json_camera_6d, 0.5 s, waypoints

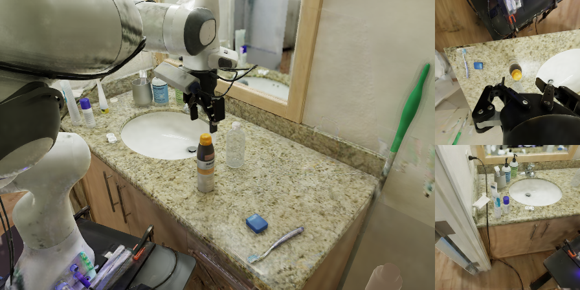R -38 -53 840, 0 83 56, -63 -43 64, 83. Camera 650, 0 -83 -56
{"arm": {"position": [-0.038, -0.053, 0.840], "rotation": [-0.777, 0.354, -0.521, -0.630, -0.435, 0.644], "gripper": 0.083}}

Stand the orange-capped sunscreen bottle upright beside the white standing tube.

{"arm": {"position": [-0.037, 0.015, 0.884], "rotation": [-0.777, 0.352, -0.522, -0.630, -0.438, 0.642], "gripper": 0.084}}
